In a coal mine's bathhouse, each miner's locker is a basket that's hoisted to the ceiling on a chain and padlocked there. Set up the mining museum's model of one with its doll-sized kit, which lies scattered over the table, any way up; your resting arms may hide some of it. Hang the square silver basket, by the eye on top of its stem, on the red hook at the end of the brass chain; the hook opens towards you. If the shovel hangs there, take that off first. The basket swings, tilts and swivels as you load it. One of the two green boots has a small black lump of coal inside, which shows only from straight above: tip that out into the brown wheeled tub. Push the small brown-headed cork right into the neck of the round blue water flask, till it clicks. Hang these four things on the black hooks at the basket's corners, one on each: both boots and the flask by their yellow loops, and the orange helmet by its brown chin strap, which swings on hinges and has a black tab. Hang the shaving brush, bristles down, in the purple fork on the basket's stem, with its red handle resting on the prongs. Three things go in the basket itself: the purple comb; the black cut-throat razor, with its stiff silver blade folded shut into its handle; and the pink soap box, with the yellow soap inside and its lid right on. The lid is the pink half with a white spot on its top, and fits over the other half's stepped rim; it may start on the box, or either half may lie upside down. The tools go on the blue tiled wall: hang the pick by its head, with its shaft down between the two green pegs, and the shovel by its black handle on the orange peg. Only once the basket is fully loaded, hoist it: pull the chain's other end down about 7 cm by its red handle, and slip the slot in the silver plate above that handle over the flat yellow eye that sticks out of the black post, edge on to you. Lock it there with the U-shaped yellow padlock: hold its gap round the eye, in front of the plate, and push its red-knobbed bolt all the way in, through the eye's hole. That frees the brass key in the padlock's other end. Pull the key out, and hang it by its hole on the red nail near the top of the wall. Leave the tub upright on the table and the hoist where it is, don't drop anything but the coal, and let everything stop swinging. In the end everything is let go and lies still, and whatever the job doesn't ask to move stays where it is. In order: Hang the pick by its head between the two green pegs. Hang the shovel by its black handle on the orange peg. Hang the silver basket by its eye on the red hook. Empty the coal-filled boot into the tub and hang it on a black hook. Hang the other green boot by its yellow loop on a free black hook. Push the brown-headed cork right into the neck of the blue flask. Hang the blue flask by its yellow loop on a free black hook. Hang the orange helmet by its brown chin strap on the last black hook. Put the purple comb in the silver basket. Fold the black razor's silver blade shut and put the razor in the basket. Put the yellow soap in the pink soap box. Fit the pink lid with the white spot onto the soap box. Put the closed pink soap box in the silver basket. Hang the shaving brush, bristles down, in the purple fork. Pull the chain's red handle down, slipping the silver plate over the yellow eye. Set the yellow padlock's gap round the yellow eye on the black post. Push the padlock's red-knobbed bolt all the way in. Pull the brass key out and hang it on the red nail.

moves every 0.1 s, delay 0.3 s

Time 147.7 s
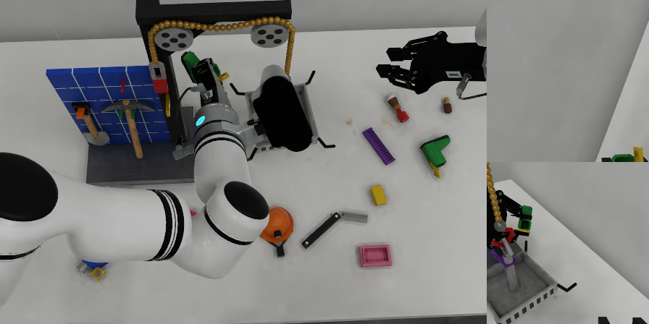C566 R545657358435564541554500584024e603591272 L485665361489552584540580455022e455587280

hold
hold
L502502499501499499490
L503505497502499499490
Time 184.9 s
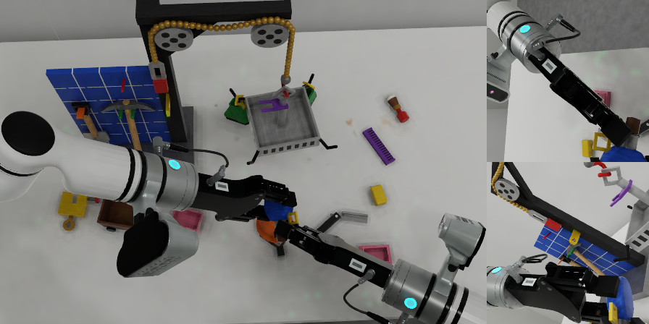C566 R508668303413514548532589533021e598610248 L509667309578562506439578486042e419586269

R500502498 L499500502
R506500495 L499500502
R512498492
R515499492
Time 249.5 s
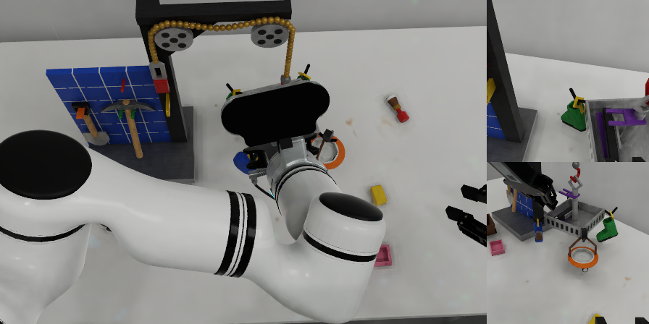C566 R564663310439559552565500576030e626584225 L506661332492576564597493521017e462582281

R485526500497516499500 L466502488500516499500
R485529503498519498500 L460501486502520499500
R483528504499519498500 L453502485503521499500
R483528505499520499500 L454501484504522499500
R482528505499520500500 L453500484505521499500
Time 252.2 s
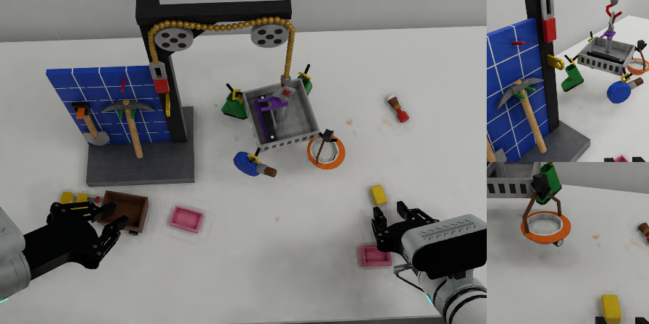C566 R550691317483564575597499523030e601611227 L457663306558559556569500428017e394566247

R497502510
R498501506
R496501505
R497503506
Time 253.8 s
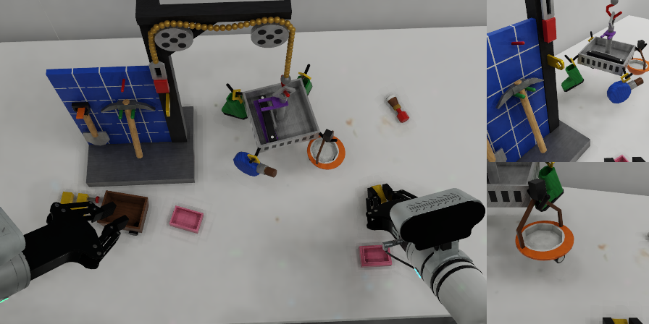C566 R547694325482564574597500524017e598612234 L457663306558559556569500428017e394566247

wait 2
R500490500 L511506499500505500500
R500479499 L523512498500509501500
R500479495498493497490 L540517498500515500500
R501486491495487494490 L550522497499518500500
R502493489493482492490 L556524498501520500500
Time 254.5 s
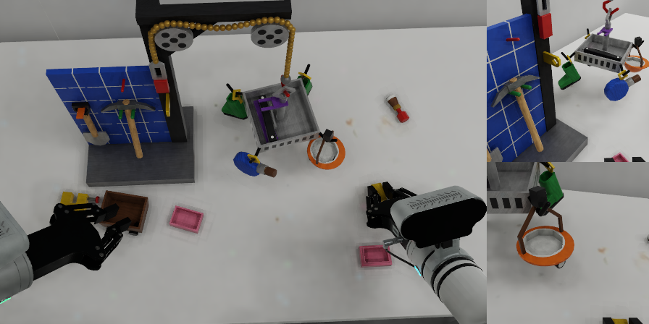C566 R547691325481564574597501524017e600611236 L459665306560560554567500425017e395567249

R502497487493479491490 L558524497501521498500
R502499487493477492490 L557524495501521498500
R501500487494476492490 L558522496502521498500
R501500488495476493490 L549518495501517497500
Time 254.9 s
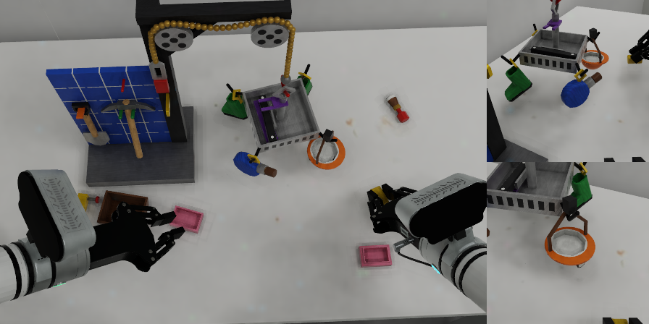C566 R545686320472571564590496543017e610601246 L477675306570560538548499412017e406575262

R499500487495476495490 L540515495501514497500
R500500488496475496490 L523508495501508498500
R500500488496475496490 L511502496501504499500
R499500487497475498490 L502500498
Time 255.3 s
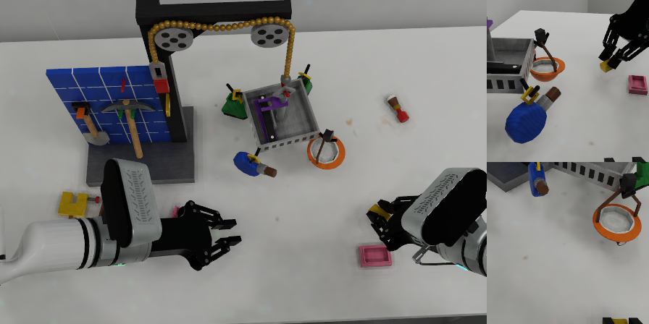C566 R544687314460580546570493571017e615586262 L495684306579558520525500403017e422586271

R498500488497474499490
R499501485497474500490
R497500486498474501490
R496502483498474503490
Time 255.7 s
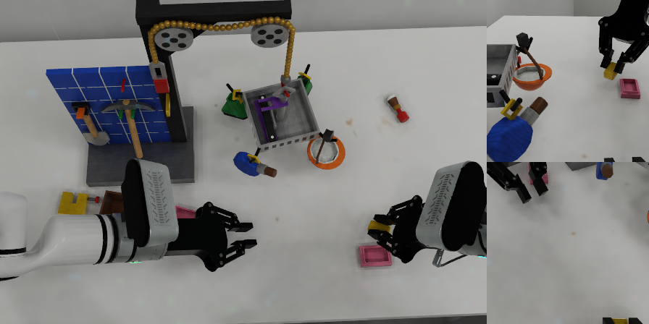C566 R544688307451583525540496592017e612575274 L499685305580557517520501402017e428589272

R495502482498474504490
R496502488498485502490
R496500495499495501490
R499500498e503503497
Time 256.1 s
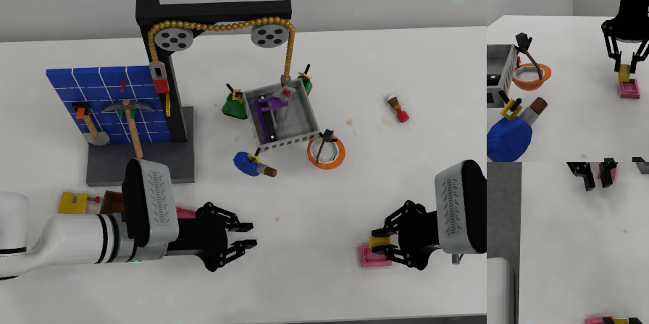C566 R543688302444583503504499600017e607573279 L499685305580557517520500402017e428589272

R501501499e503503496
R501502498
R501501498
hold
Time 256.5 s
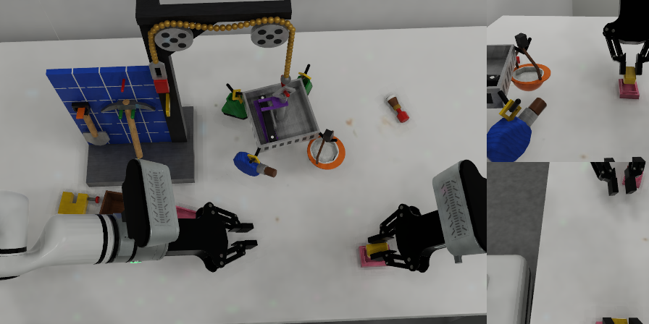C566 R542688300442582497496500600017e606575280 L500685305580557517520500402017e428589272

hold
hold
hold
hold
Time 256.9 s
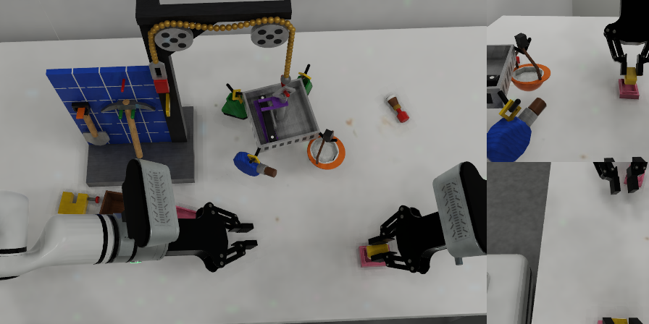C566 R542688300442582497495500600017e606575280 L500685305580557517520500402017e428589272

R501503500
R501507500501500499490
R500508499
R500507499500500499490
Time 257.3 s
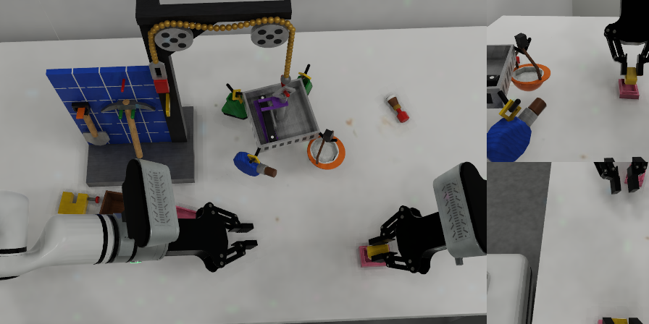C566 R543688300442582497495500600017e606576280 L500685305580557517520500402017e428589272

R500504499
R497502498
R496501499
R497502499
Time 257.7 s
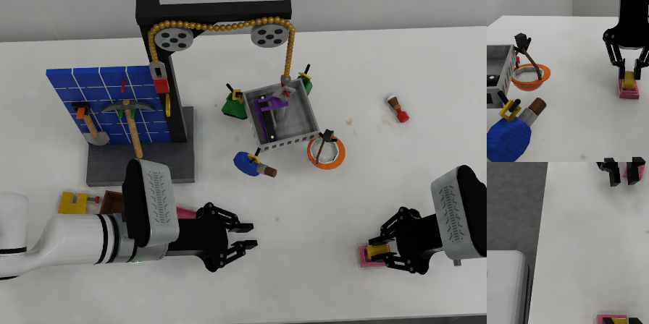C566 R543691300443582498496500600017e605577279 L500685305580557517520500402017e428589272

R499503499
R501505500
R501503499
R499501498
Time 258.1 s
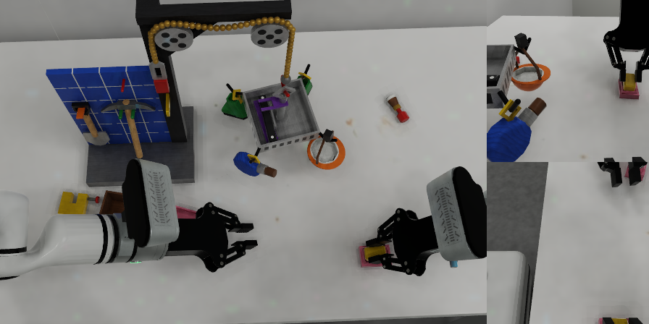C566 R542691300443582498496500600017e605578280 L500685305580557517520500402017e428589272

R499500499
hold
hold
hold
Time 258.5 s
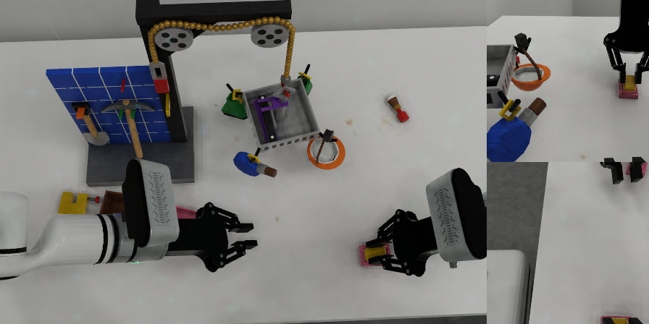C566 R542692300444583498496500600017e605578280 L500685305580557517520500402017e428589272

R499500499500500500514
R499500499500500500507
hold
hold
hold
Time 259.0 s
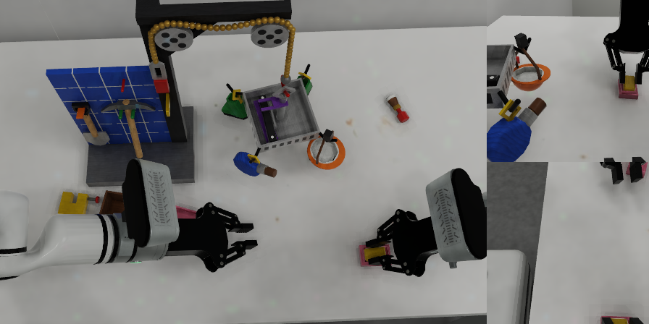C566 R542692300444582498496500600022e605578280 L500685305580557517520500402017e428589272

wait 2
R506492500
R512484500
R517480502
R516479502
